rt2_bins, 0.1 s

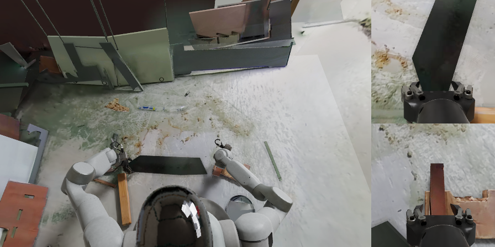R 455 -281 41, 24 -14 -96, -47 -88 1, 71. L 456 311 11, 6 -27 -96, -97 -22 0, 80. Camera 35 -21 1541, 42 -2 -91, -6 -100 -1

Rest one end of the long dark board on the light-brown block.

0 128 128 129 128 128 128 65 128 128 128 128 128 128 154
